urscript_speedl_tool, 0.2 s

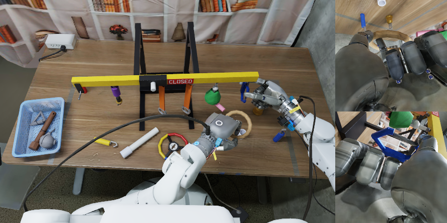R 280 729 504, -100 0 -4, 4 -35 -93, 51, tips -60 -131 238, -60 -194 237, -27 -142 137, -6 -144 132, 16 -145 128. L 239 779 344, 47 88 12, 20 -24 95, 8, tips -44 160 222, -43 177 223, -21 153 128, -1 156 123, 20 157 118. Camera 1015, 0 87 50, 100 0 0

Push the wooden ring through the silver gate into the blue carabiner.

speedl(in_tool([0.000, 0.000, 0.000, 0.00, 0.00, 0.00]), a=5) # right
rq_move(162) # right
set_thumb([0.000, 0.000, 0.000]) # right
set_index([0.000, 0.000, 0.000]) # right
set_middle([0.000, 0.000, 0.000]) # right
set_ring([0.000, 0.000, 0.000]) # right
set_little([0.000, 0.000, 0.000]) # right
speedl(in_tool([-0.037, 0.054, 0.003, -0.08, -0.02, 0.00]), a=5) # left
rq_move(255) # left
set_thumb([0.000, 0.000, 0.000]) # left
set_index([0.000, 0.000, 0.000]) # left
set_middle([0.000, 0.000, 0.000]) # left
set_ring([0.000, 0.000, 0.000]) # left
set_little([0.000, 0.000, 0.000]) # left
